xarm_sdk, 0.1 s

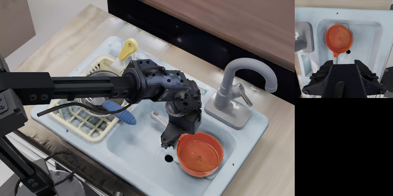R 224 -107 115, 16 0 -99, -99 -5 -16, 43. Camera -161 -312 794, 49 35 -80, 58 -82 0
arm.set_servo_cartesian([224.2, -107.0, 115.5, -171.0, -0.4, -86.9])
arm.set_gripper_position(712)

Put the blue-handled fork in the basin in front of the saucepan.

arm.set_servo_cartesian([221.0, -80.7, 117.3, -172.8, -0.3, -86.5])
arm.set_gripper_position(723)
